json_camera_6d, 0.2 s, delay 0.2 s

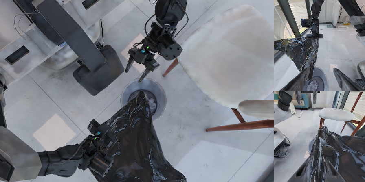R -92 122 795, 47 -43 77, 77 63 -11, 20. L -10 -58 740, -47 71 53, -77 -62 15, 54. Camera 1253, 0 -16 -99
{"right": {"position": [-0.092, 0.122, 0.795], "rotation": [0.432, -0.647, -0.628, 0.771, 0.627, -0.114], "gripper": 0.020}, "left": {"position": [-0.010, -0.058, 0.740], "rotation": [-0.431, 0.340, -0.836, -0.773, -0.617, 0.147], "gripper": 0.054}}

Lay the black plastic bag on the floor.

{"right": {"position": [-0.118, 0.162, 0.819], "rotation": [0.473, -0.619, -0.627, 0.724, 0.679, -0.124], "gripper": 0.000}, "left": {"position": [-0.016, -0.059, 0.775], "rotation": [-0.462, 0.338, -0.820, -0.753, -0.638, 0.162], "gripper": 0.055}}
